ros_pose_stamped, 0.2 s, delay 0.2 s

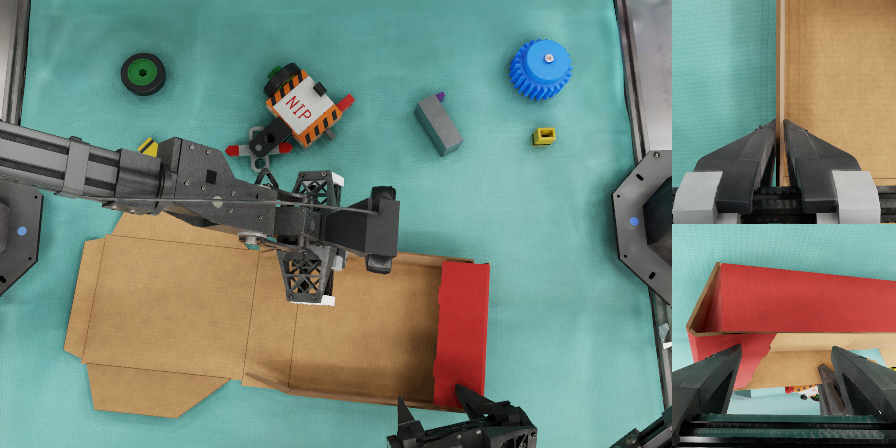R -212 -114 75, 52 22 -82, -18 97 15, 65. L -28 -14 42, -1 -43 -90, -100 9 -3, 3. Camera -160 13 786, 22 -2 -98, -1 -100 2
right_pose: {position: {x: -0.2117, y: -0.1141, z: 0.0746}, orientation: {x: -0.064, y: 0.952, z: 0.097, w: 0.282}}
right_gripper: {position: 0.0654}
left_pose: {position: {x: -0.0284, y: -0.0137, z: 0.0417}, orientation: {x: 0.656, y: -0.721, z: 0.160, w: 0.153}}
left_gripper: {position: 0.0025}

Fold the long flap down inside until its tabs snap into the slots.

right_pose: {position: {x: -0.2133, y: -0.1155, z: 0.0819}, orientation: {x: -0.048, y: 0.953, z: 0.140, w: 0.265}}
right_gripper: {position: 0.0660}
left_gripper: {position: 0.0000}
